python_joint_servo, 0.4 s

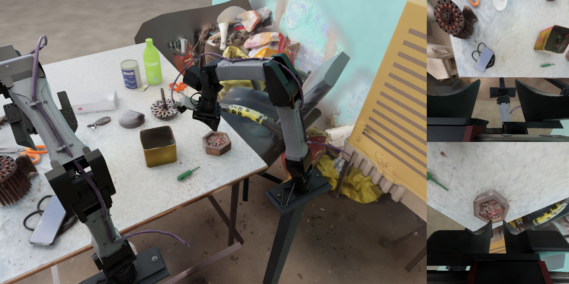R joints 26 110 92 -63 -2 -34, 340 -162 94, 11 10 -99, 86 -51 5, 26. L joints 10 85 112 -88 5 9, 273 352 310, 49 1 -87, 1 -100 0, 87. Camera -426 276 829, 64 -36 -68, -49 -87 0
right.servo_j([0.445, 1.927, 1.606, -1.105, -0.040, -0.585])
right.gripper.move(0.026)
left.servo_j([0.182, 1.479, 1.947, -1.530, 0.080, 0.153])
left.gripper.move(0.087)

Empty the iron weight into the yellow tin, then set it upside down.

right.servo_j([0.356, 1.866, 1.558, -1.054, -0.114, -0.546])
right.gripper.move(0.025)
